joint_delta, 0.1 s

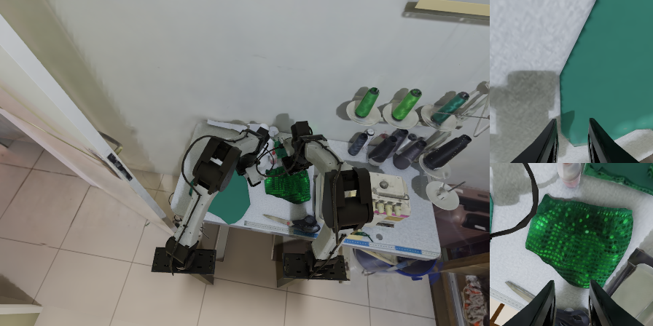R joints 10 101 67 -45 -3 -16, 345 -150 157, 17 8 -98, 44 -90 0, 31. L joints -29 138 97 -55 -9 114, 378 40 49, 0 18 -98, -60 79 15, 29. Camera -124 22 1047, 48 1 -88, 4 -100 1

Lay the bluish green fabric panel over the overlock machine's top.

R551558546487516539499 L509442483462506490501
